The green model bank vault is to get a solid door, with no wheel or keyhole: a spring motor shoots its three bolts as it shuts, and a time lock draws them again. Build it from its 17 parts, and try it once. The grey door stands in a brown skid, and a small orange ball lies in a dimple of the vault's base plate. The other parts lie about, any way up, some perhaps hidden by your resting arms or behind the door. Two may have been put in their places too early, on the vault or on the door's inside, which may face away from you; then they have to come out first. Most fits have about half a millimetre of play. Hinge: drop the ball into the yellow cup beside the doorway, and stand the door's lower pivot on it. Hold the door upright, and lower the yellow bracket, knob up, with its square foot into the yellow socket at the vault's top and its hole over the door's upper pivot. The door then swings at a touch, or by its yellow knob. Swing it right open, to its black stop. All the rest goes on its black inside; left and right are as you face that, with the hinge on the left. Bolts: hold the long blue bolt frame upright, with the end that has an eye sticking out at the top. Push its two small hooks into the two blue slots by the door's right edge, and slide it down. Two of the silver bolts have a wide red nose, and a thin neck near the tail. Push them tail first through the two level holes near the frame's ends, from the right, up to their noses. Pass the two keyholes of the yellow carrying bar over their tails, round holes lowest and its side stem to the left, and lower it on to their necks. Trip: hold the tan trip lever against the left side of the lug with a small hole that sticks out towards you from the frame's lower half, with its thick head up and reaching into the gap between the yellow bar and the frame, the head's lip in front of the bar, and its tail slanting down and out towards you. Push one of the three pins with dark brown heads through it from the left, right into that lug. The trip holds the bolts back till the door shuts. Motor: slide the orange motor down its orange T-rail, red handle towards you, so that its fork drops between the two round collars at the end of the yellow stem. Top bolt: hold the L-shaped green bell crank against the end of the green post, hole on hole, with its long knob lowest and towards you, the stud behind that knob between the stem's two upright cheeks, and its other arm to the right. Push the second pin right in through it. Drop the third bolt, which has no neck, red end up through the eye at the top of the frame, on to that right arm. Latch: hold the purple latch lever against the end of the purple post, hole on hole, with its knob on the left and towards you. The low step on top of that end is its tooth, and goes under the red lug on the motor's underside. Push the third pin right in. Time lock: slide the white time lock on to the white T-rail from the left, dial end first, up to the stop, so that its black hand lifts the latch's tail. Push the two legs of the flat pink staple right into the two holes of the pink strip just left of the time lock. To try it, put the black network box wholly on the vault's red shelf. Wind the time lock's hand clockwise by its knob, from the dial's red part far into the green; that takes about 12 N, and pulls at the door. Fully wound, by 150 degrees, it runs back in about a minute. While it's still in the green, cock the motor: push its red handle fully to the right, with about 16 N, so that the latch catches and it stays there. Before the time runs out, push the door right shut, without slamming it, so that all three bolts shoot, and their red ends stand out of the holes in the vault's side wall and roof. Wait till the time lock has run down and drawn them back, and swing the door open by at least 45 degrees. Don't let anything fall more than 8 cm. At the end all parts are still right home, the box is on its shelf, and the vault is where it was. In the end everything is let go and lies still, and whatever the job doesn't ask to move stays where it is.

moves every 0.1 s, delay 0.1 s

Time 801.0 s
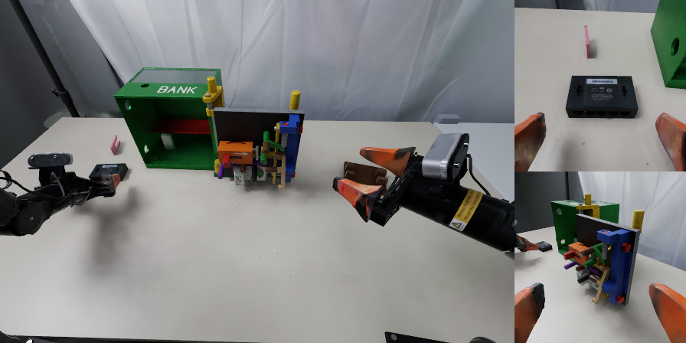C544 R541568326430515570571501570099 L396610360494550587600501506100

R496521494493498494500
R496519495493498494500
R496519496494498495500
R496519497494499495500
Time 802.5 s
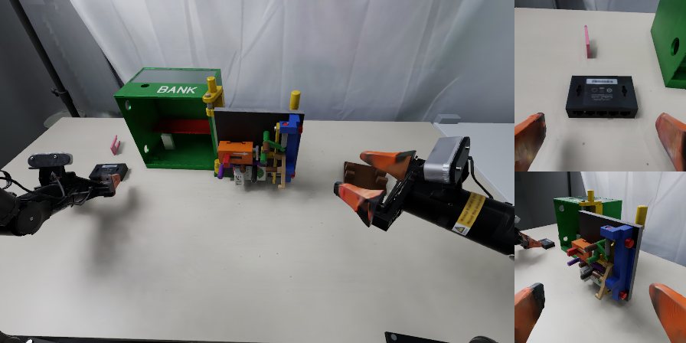C544 R541568325430517569570502571099 L396610361494550587600501506100

R496519498494498494500 L500511520500501500500
R497519498494499494500 L501510519
R496519498494499494500 L501508516
R496519498494499494500 L502505510
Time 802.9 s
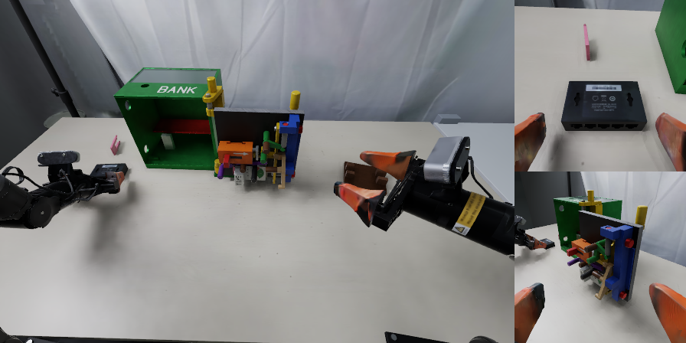C544 R541568325430517569570502571099 L395614366495550587600501505100

R496519498494498494500 L502504508
R497519498494499494500 L501504508
R496519498494499494500 L501504509
R496519498494498494500 L501504508
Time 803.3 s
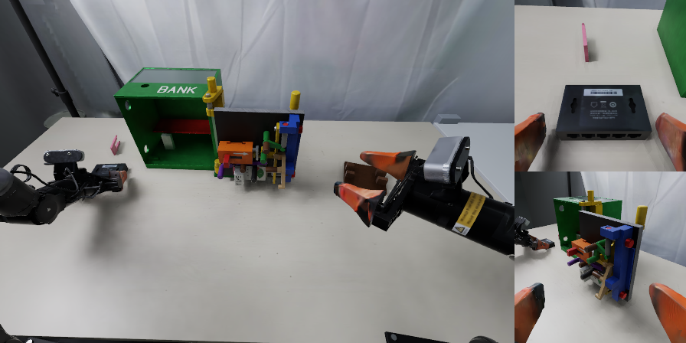C544 R541568325430517569570502571099 L395615369495550587600501505100

R496519498494498494500 L501504508
R497519498494499494500 L501504508
R497519498494499494500 L502503506
R496519498494498494500 L502501503
